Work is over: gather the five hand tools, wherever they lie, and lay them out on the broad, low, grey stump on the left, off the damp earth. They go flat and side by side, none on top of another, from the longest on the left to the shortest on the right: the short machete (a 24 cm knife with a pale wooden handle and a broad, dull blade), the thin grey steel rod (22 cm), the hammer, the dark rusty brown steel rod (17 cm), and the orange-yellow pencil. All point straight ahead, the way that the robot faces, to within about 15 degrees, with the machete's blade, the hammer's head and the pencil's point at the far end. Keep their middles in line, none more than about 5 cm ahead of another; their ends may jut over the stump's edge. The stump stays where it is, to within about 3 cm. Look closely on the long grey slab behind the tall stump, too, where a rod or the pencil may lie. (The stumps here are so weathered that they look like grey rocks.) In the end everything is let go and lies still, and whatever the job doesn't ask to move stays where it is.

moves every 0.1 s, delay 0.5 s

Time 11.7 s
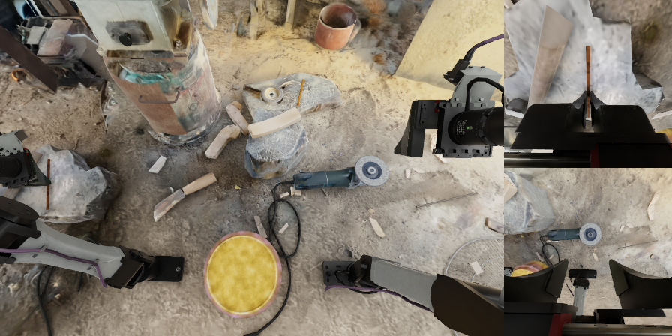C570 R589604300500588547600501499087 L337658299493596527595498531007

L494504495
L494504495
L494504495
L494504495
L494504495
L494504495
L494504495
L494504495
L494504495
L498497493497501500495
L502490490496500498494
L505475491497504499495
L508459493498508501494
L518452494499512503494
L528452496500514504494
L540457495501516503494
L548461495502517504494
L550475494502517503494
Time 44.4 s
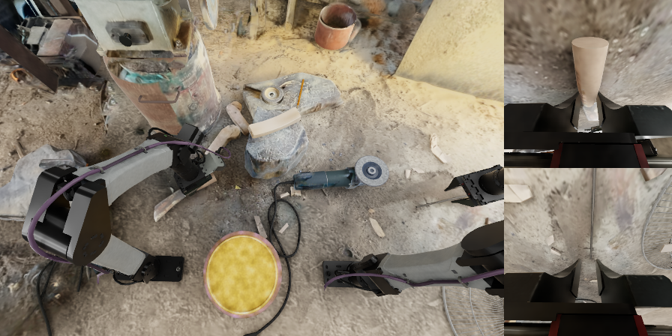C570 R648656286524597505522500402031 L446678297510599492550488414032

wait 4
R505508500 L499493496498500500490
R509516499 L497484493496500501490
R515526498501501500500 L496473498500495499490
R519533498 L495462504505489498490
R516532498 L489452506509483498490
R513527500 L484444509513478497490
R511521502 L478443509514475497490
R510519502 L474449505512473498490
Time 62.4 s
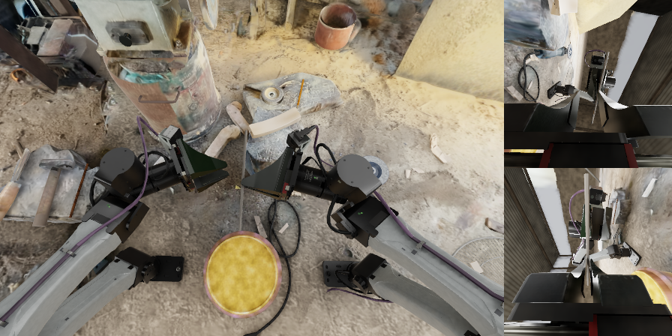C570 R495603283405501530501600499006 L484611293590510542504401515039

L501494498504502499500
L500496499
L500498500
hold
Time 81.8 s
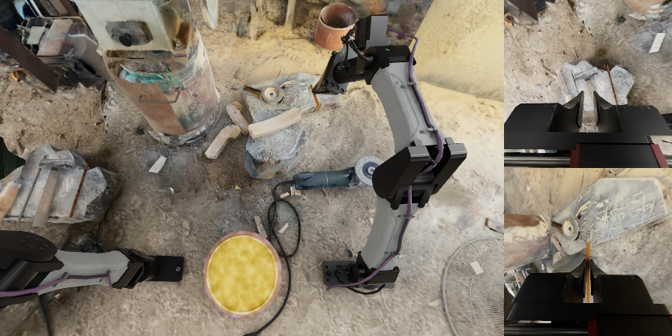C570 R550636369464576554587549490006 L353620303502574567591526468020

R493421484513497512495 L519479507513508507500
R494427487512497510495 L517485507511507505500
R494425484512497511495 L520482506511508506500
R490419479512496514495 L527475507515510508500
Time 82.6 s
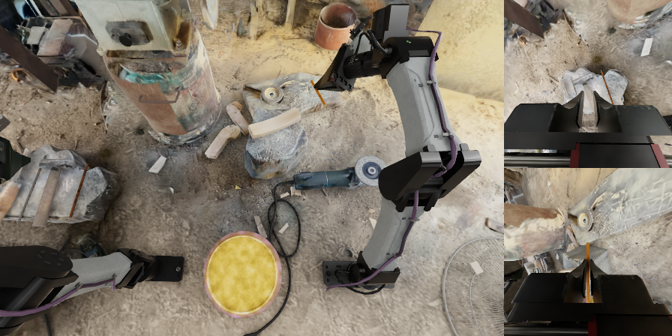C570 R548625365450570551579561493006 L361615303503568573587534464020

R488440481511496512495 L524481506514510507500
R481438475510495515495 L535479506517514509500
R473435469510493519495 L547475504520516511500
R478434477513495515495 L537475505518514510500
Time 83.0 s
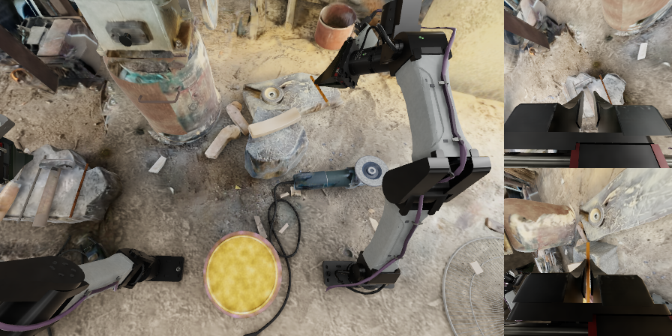C570 R545617360441564550572570495006 L368611302505563577583540461020

R475433478515494516495 L536476505519514510500
R468436477515493518495 L537480505519515509500
R461440471513491520495 L546482504520517510500
R457440471513490521495 L550477503523518511500
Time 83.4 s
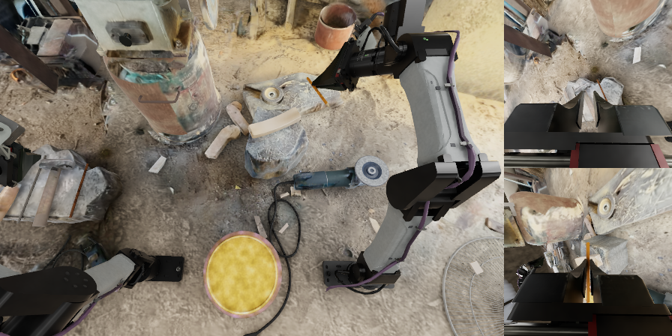C570 R541615355434560545564576492006 L375609302509557581578547458020

R457438471514491522495 L550475503524519512500
R459437471514491522495 L549478503524519511500
R460437471514491523495 L548480503523519511500
R472437480516494518495 L534483503518514508518
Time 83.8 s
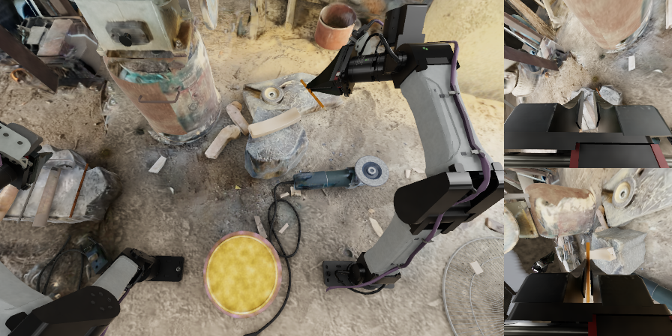C570 R534612349425551541553584492006 L386606302515548586569557456020

R473438478516494518495 L534483502518513508518
R471439476516494518495 L537484502519513507511
R465441469515492520495 L546489500519516507500
R461441466515491520495 L548484498521516508500
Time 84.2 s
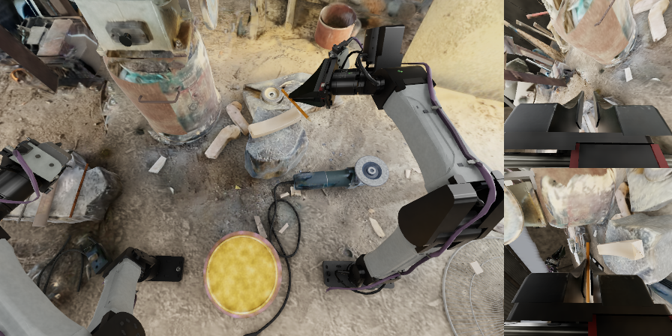C570 R522610341414538534538592491006 L401602302526535590556571456020

R463444467514492519495 L545483498522514508500
R467447468513493518495 L542485499521513507500
R473448472513494516495 L539488500520511506500
R479448476514495515495 L537487500520510506500
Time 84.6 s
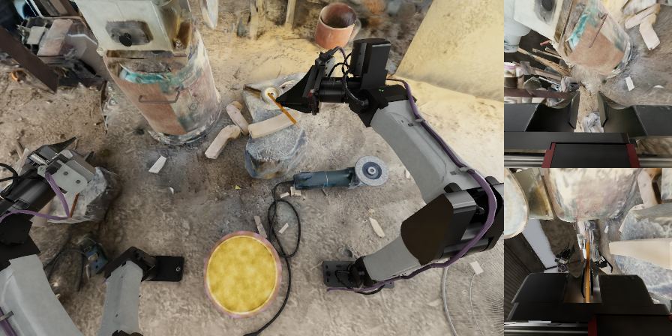C570 R512610336409527530526596491006 L413601302537526589545579459037

R484447481515497513495 L537486499521509506500
R487450483515498512495 L536485499521508505500
R489452485514498511495 L535484500521508504500
R490454486514499511495 L534483500521507504500
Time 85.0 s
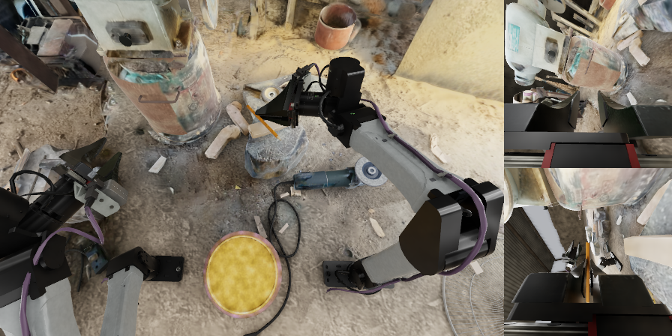C570 R500611328404518522515598487006 L430600300553515583531588464037

R492456489514500510495 L533482500521507503500
R493458490513500509495 L534482500522507503500
R494459492513501508495 L534484502521506503500
R494461493512501507495 L535485503520507502500
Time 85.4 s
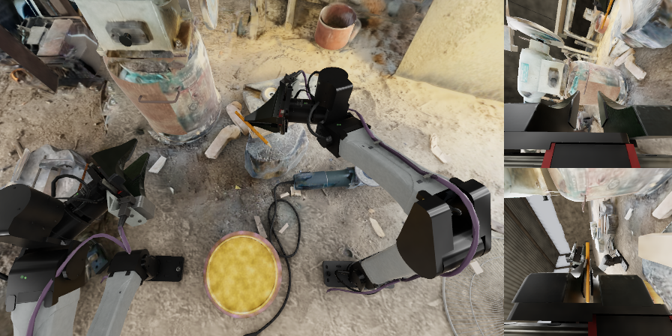C570 R495610324402511519509599488006 L445601299567509573520593470037

R494463493512502507495 L535484503520506501500
R494464494512502506495 L535483502520506500500
R497465496511503506495 L536483500518507500500
R499464498511503506495 L534483500517507499500
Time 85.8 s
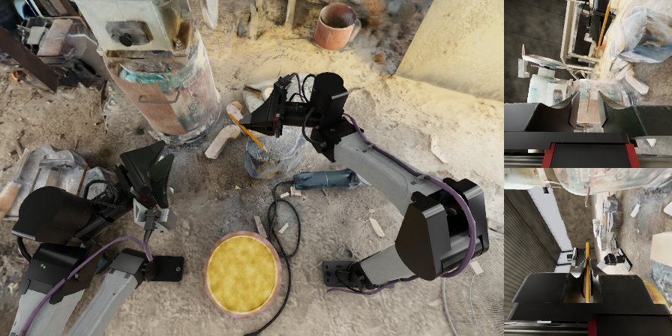C570 R492608321402507517506599489006 L460600297578505563511597478037

R500464499512503506495 L521482500515503497500
R500464499512503506495 L516478499514502495500
R500464499512503506495 L514477499513502495500
R500464499511503506495 L515475498513503494500
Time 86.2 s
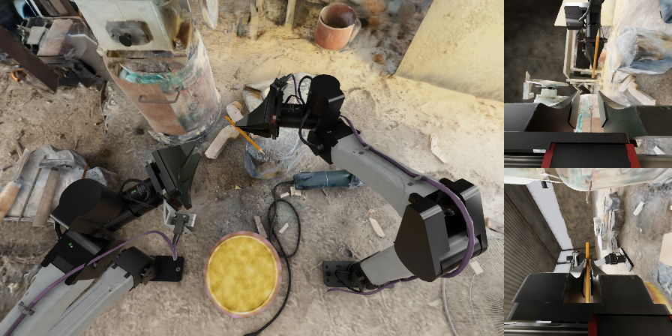C570 R490608320401507515505599490006 L474602297585505553503599485037

R501466498511502506495 L515475499513503494500
R501468497509501505495 L512472500513502494500
R502473497508501504495 L510468499513502493500
R501482498505500502495 L506465499513501492500
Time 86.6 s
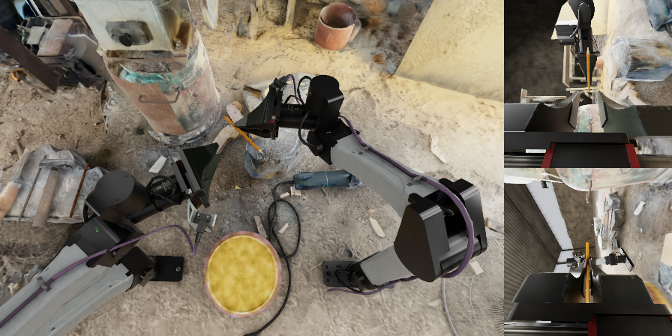C570 R490608320401506516505599490006 L483605298588508547497599488037

R500491500 L505464499513501491500
R499498501 L505464499513500491500
R499502500 L506465499512500491500
R499504500 L505465500511500491500
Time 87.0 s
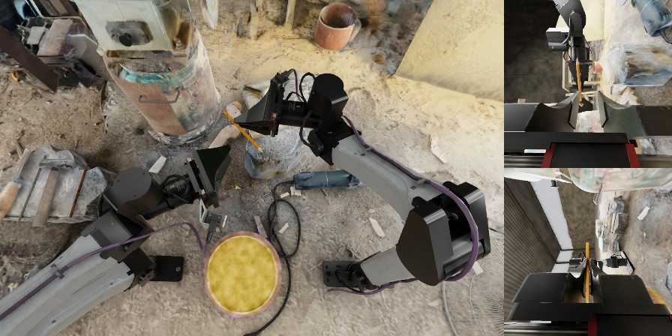C570 R490602320402501518501600497006 L488608299589511543493599488037

R500504500 L504465501511500491500
R500504501 L504465501511499491500
R500504501 L503466499510499491500
R500504501 L500466499510499491500
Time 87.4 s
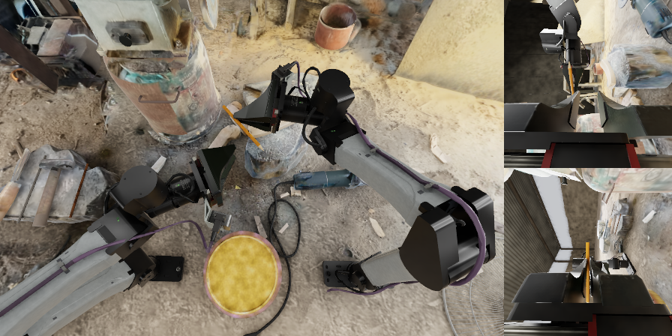C570 R490599319402499518499600500006 L491608299590511542493599491037

R500504501 L498465499510499491500
R500504501 L497466499510499491500
R500503501 L497466499510499491500
R500503501 L497468499510499491500
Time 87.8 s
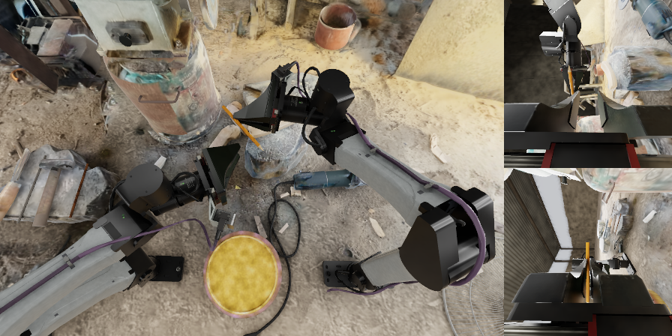C570 R490599319402499518499600500006 L493608299590511541492599491037

R500503501 L497469499509499492500
R500503500 L497473499508499493500
R500502500 L498479498506500495500
R500502500 L499487498504500496500
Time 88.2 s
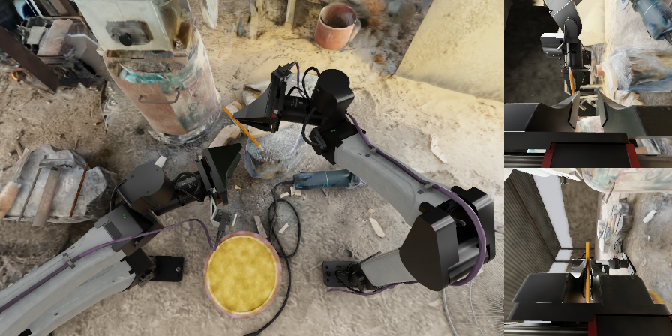C570 R490599319402499518499600500006 L493607299590510542493599492037

R500502500 L499495499
R500502500
R500502500 L500504500
R500502500 L500505500
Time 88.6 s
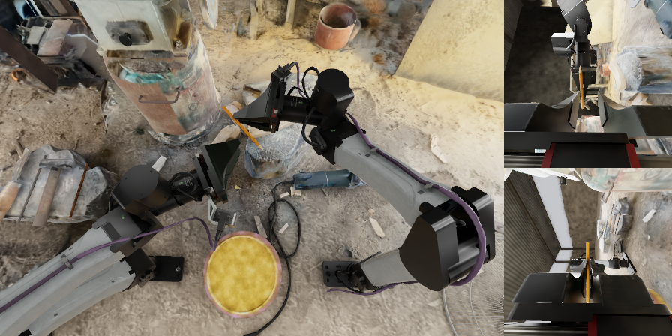C570 R490599319402500518500600499006 L493601299590502543499600499037

L500505500
R500502500 L500505500
L500505500
L500505500
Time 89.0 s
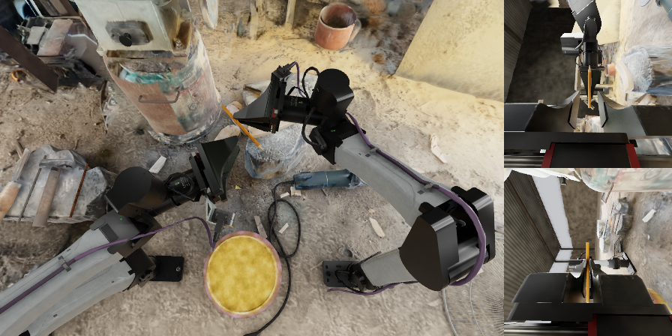C570 R490599319402500518500600499006 L493598299590498543501600501037

L500505500
L500505500
L505505502
L510505504
L514505506
L517503509
L516497509
L514490509
L510487507503499498500
L509487506503499498500
L509489506
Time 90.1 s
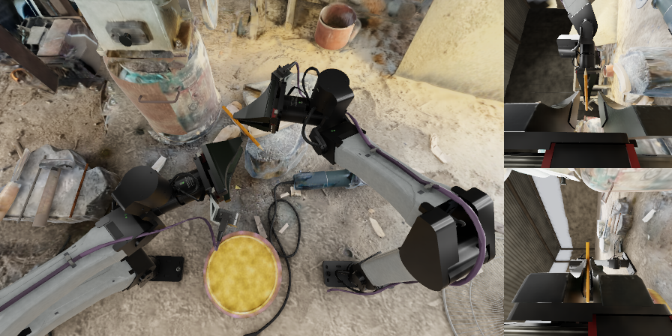C570 R490599319402500518500600499006 L496602300591502542499600499038

L511490506
L511492507
L511492506
L510491506
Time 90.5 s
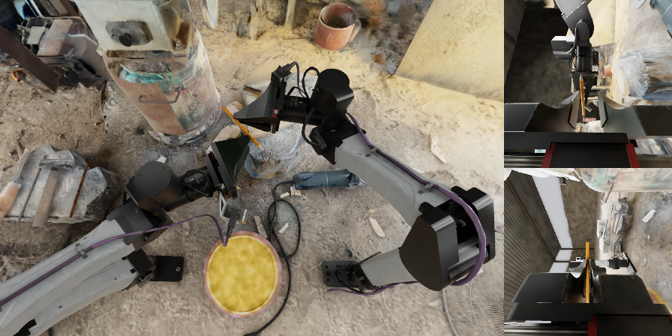C570 R490599319402500518500600499006 L498602302591502542499600499038

L508490505502499498487
L506490504502499498487
L505491503502500498476
L505492503501500499484
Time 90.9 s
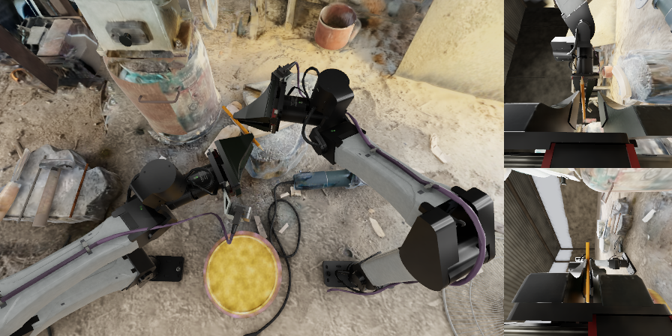C570 R490599319402500518500600499006 L501602303591502542499600499038

L505495503500500500482
L504500502500500501491
L503500501500500500494
L502500500500500500495
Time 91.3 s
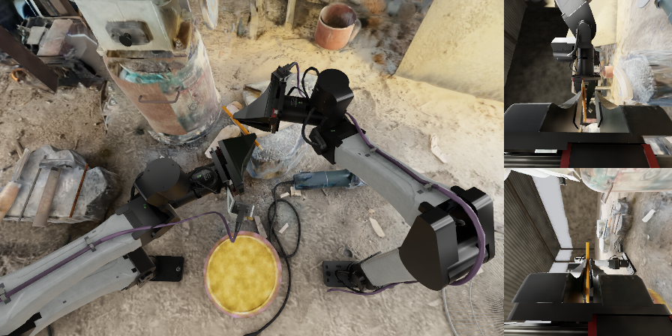C570 R490599320402500518500600500006 L502601303590500543500600500018

L502500500500500500495
hold
hold
hold
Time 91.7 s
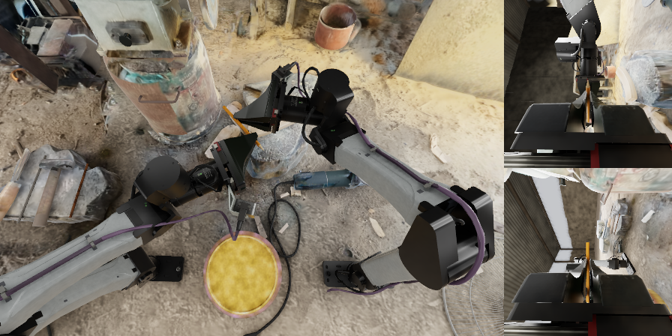C570 R490599320402500518500600500006 L502600304590499543500600500006

R499499498
R499499498
hold
hold
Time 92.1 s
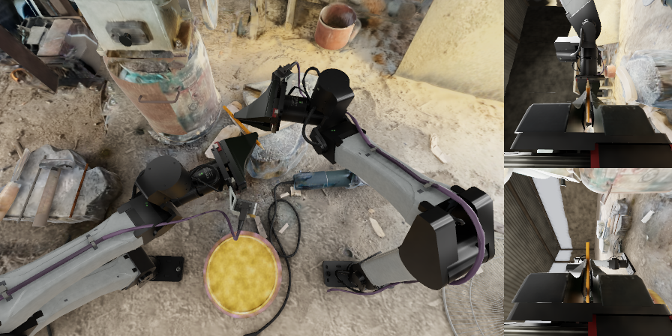C570 R490599320402500518500600499006 L503600304590500544500600500006

hold
R499499499
hold
R499499499500500500525
R499499499500500500525
R500499499500500500519
R504499503 L499498499
R505499504 L499498499
R504498504 L499498499
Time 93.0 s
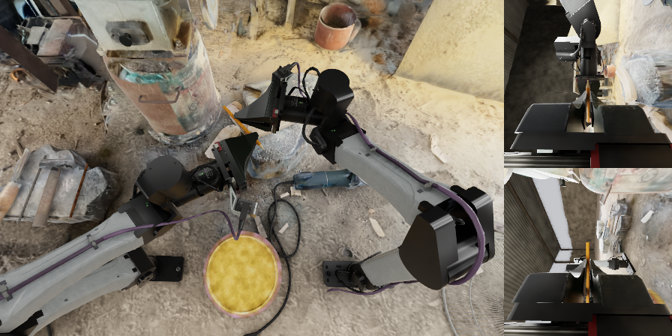C570 R490600320402500518500600499010 L503600304590500544500600500006

R504498504 L499498499
R512498499501500501500 L490501494499501501495
R520498494501498501500 L482504490498502501495
R531497491 L469508488494498500495
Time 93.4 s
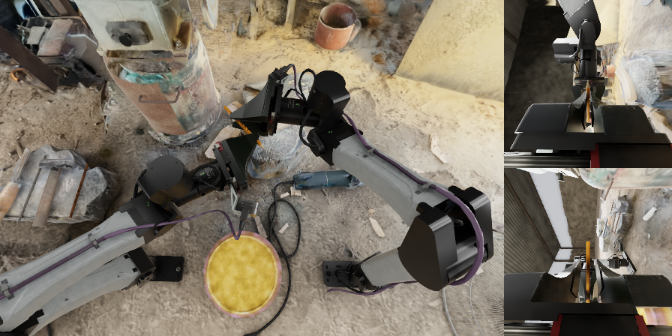C570 R489600318401500517500600499030 L503600305590500544500600500006

R538491487503497501500 L458516491490493500495
R540488488504498501500 L453527495484489500495
R539487489505498501500 L453539500478486501495
R531490491504497501500 L453546503474484501495
R524493492503497501500 L451549505472482500495
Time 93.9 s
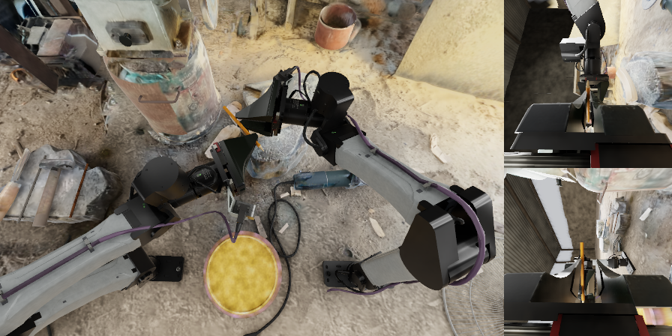C570 R494603320402502518501600496030 L500597302591497542502600502006

R518494493503496501500 L449550506471480499495
R516493492504496501500 L449551507470479499495
R515491492504497501500 L449551506469478498495
R514492493504497501500 L449552506469478498495
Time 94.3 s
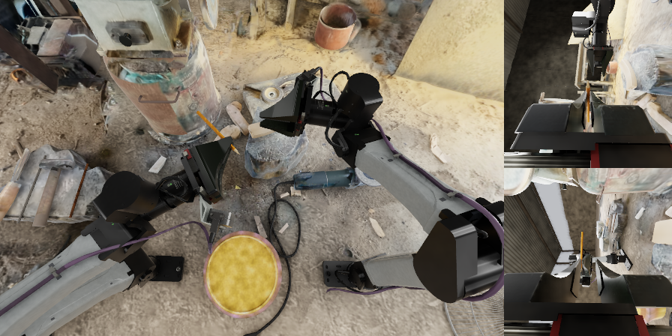C570 R507601320402501521500600497030 L487595299587496550508600495006

R512492492504497501500 L450550505469478497495
R510492492504497501500 L451548504469478496495
R508492492503497500500 L453544502470479495495
R507492493503498500500 L453537500472479495495
